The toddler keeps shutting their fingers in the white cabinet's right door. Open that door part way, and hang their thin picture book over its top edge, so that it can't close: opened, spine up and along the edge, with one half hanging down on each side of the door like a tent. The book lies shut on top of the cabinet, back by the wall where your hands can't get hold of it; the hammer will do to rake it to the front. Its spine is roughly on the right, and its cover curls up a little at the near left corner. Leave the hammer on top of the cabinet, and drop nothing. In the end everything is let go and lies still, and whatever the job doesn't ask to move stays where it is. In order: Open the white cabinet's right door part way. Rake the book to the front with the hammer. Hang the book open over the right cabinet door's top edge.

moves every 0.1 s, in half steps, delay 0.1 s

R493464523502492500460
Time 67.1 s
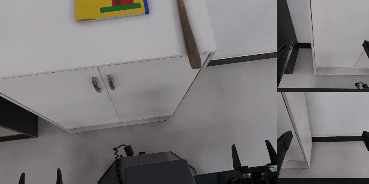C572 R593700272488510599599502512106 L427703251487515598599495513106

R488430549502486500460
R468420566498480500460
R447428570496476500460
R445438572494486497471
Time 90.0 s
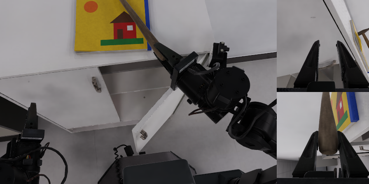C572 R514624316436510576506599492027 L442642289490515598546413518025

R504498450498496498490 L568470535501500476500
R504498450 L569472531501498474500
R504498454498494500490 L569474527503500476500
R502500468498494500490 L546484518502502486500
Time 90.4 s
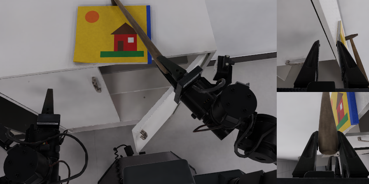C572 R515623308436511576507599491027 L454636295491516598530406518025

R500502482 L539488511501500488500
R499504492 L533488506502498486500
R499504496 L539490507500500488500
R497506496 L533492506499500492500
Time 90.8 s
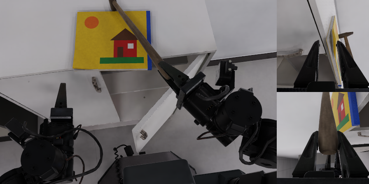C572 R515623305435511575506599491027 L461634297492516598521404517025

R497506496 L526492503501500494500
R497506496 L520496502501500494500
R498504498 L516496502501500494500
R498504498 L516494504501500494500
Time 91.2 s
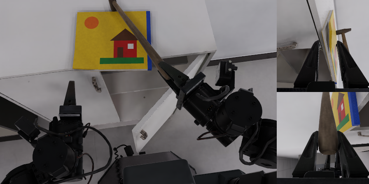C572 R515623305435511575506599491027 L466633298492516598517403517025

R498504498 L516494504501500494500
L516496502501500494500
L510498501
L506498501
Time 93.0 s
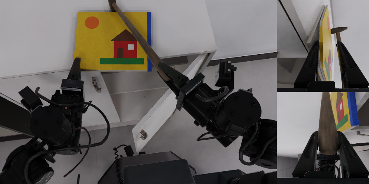C572 R515623305434511574507599491027 L469631311504515599515402514025

L507500511499500506500
L507500511499500506500
L508500513499500506500
L508498513499500506500
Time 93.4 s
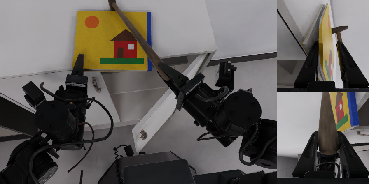C572 R515623305434511574507599491027 L471631314503515599519403515025

L506498513
L503500508500500504475
L500500502500500502475
L498498500500500500488
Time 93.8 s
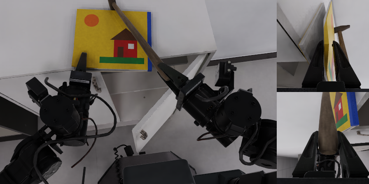C572 R515623305434511574507599491027 L472632315503516599522404516009

hold
L498496500
L498496500
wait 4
R515490512511502489490
R527480524523504479490
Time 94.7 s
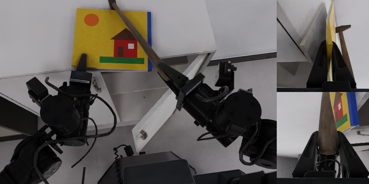C572 R515623305434511574509599492027 L472632316503517599522404516005

R536478533525508475490
R540478537525510477490
R536488535521510474490
R534492534520512472490
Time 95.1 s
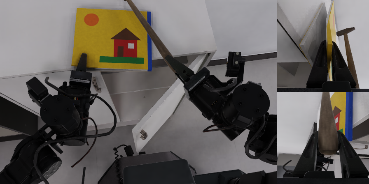C572 R520622310438512578528596508027 L472632316503517599522404516005

R534494534520512472490
R530496536520512472490
R530500536520512470490
R530498536520512470490
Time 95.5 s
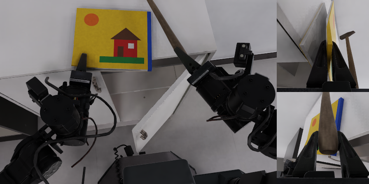C572 R526622315446514583550585518027 L472632316503517599522404516005

R528500534518510470490
R526500532518510470490
R523504529516512470490
R519506529514512469490
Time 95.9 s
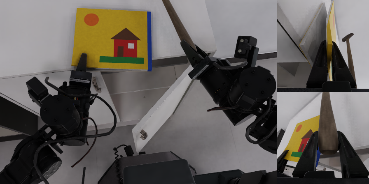C572 R531623321454515588569568525027 L472632316503517599522404516005

R511510526512512467490 L490484499500506486496
R509510523512512467490 L480470496500510472496
R506512519512510467490 L473458493499510464496
R504512519510510467490 L473456493499508464496
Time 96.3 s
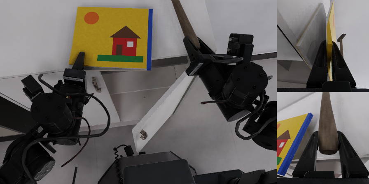C572 R534626325465517592585547524027 L470629315510517598511402516005

R502516518508510467490 L484460498498510466496
R500516518508510467490 L496464501496512465496
R500518516510510467490 L507466505494514465496
R500518516510510467490 L517470508494514467496
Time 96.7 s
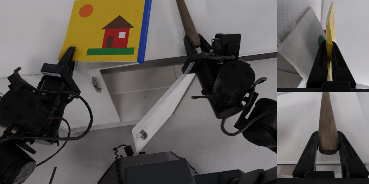C572 R535629328476519595595522520027 L468621315522515596486403519005

R498526514506510470490 L519474508496512471496
R494530513503508478490 L517478506495510475496
R495526511502504482490 L513482506497508479496
R497516508501502490490 L509488505498506488496
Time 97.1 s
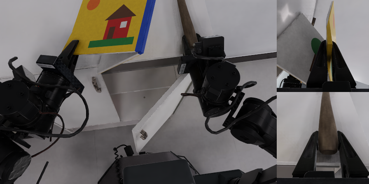C572 R535634330484519597599502516027 L472616316533513594469408524005

R501508504 L508490503497504490496
R501502504 L510490503498506488496
R504500502 L512488503498508486496
R504500502 L510488503498506486496
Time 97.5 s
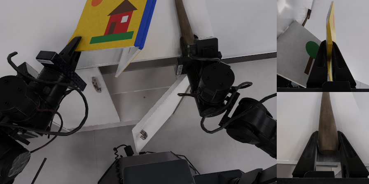C572 R534636330485519597599499515027 L474614317538512592463411527005

R504500502 L508488503498504486496
R504500502 L506490501499504490496
R504500502502502500523 L502496500
R504498502502502500523
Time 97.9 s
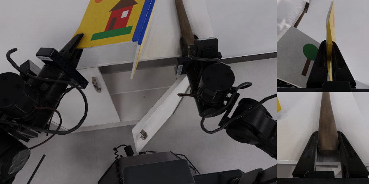C572 R534636330485519597599500515029 L475612317541510591457414529005

R504500502500502498519
R504504502
R502504502
hold
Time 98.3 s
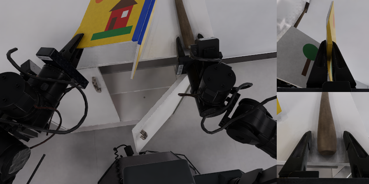C572 R535635330485518597599500515049 L475613317541510591457415529005

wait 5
R505480478 L516504482497508496496
R509458457 L533510464493516491496
R507442444 L544512453494520487496
R532450452505496507500 L545512449492522487496
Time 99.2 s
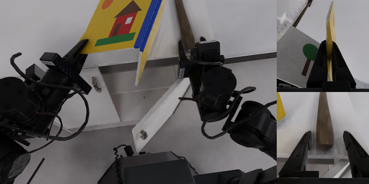C572 R536632326488520597599496513049 L479614313547510588454418534005

R553466460507496507500 L549516448492524487496
R563478468505498505500 L542514455493520489496
R572482475505498505500 L540514457493520489496
R577488479505498505500 L540514455493520489496
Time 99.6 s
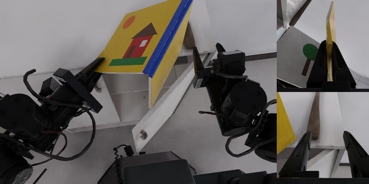C572 R544627319484516597599499516049 L487616304560510580452424545005

R587492481507498505500 L542514453493520489496
R560490485505500505500 L528510469495514493496
R564490484505502505500 L528512471495514493496
R567494482506498503500 L533512464493516489496
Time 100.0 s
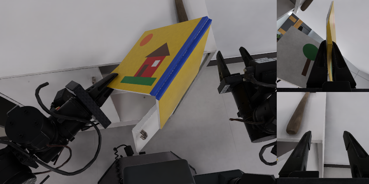C572 R556626316482513598598500518049 L493618297569508572453430553005

R583496480506500503500 L542516455494520487496
R562490486506502503500 L528510469497514494496
R533490492 L521532478497510496496
R508496497 L519552480495510491496
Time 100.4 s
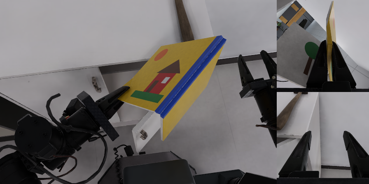C572 R567625313481509598598500519049 L499620290576505565453435560005

L512576485493508495496
L504588497494504499496
L498570504496500500496
L495568505494500497496
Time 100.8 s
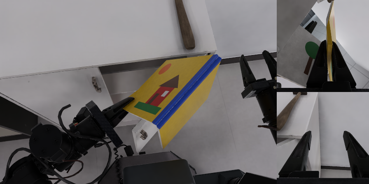C572 R567624313481509598598500519049 L501633288579504561453439564005

L493570505495500495496
L493562505
L495566505494498499496
L493568507495500495496
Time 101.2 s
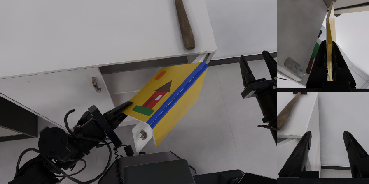C572 R567625313481509598598500519049 L500645289579503561451443566005

L495554505
L495560507494498499496
L495564507495500495496
L493576509494500497496
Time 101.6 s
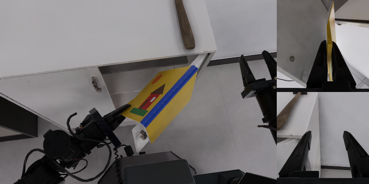C572 R567625313481509598598500519049 L499654290579501561449446567005

L493574511494500501496
L495546507
L497536506
L497532506
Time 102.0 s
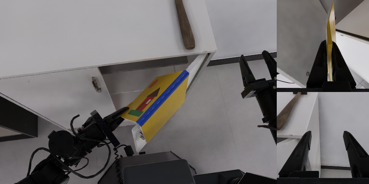C572 R567625313481509598598500519049 L497665291579502561449449569005

L497538506496500500496
L497534506
L500526504
L500522502
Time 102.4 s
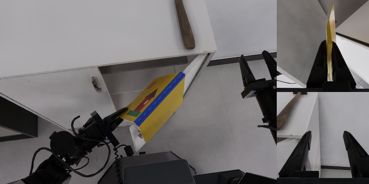C572 R567625313481509598598500519049 L496670292579501561448450569005

L502518502
L502518502
L502522502
L502524502
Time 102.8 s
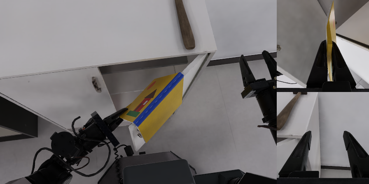C572 R567625313481509598598500519049 L496672292579501561448450569005

L502522502
L500518502
L500514502
L500512502
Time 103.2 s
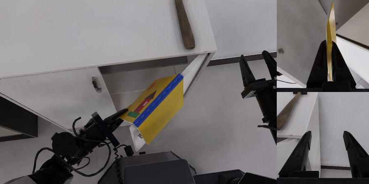C572 R567625313481509598598500519049 L496673292580500560448450569005

L500512502
L500512502
L502510502
L500508502
L500506502
L500506502
L500504502
L500504502
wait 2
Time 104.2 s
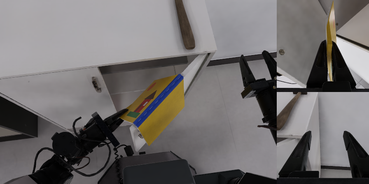C572 R567625313481509598598500519049 L496674292580501560448450569005

hold
hold
L500502500498498500536
L500502500498498500536
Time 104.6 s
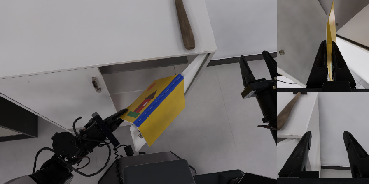C572 R567625313481509598598500519049 L496674292579501561448450569009

L502498496500502498526
L502496496500502498507
L502498496
hold
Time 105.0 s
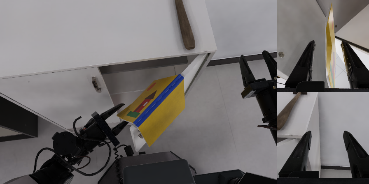C572 R567625313481509598598500519049 L496674292579502562447450569039

hold
L486496484498502504500
L471492472495500507500
L458480463495500507500
L460478465495500507500
L467480474497498508500
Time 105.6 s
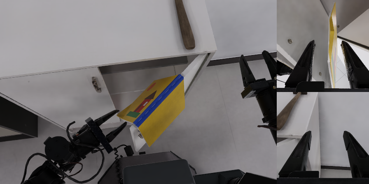C572 R567625313481509598598500519049 L491674287579509560450452572039

L474478481499498506500
L478480483497500506500
L482482486497500506500
L483482488
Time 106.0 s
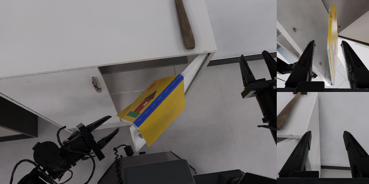C572 R567625313481509598598500519049 L487672282579515560453452574039

L487486490502498502500
L487488492500498504500
L489488493
L489486493500500502500
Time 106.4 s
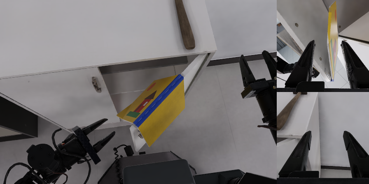C572 R567625313481509598598500519049 L484670280578518560454452575039

L491488493
L494490497
L496492500
L498496502
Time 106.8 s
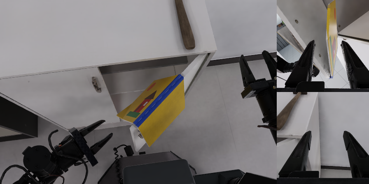C572 R567625313481509598598500519049 L483669279578519560454452575039

L498496502
L500496502
L500496500
hold
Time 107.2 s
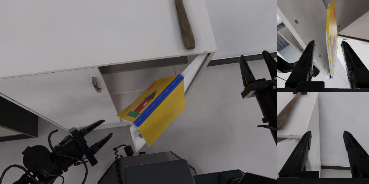C572 R567625313481509598598500519049 L483669279578519560454452575039

hold
hold
hold
hold
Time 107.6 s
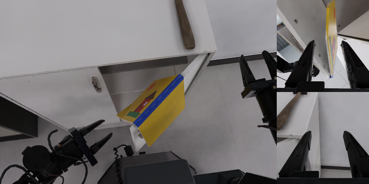C572 R567625313481509598598500519049 L483669279578519560454452575039

hold
hold
hold
hold
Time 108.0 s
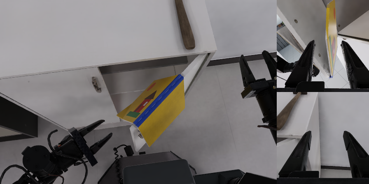C572 R567625313481509598598500519049 L483669279578519560454452575039

hold
hold
hold
hold
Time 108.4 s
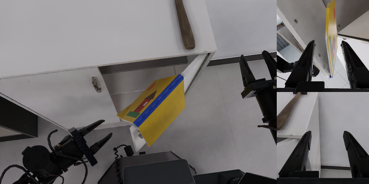C572 R567625313481509598598500519049 L483669279578519560454452575039

done
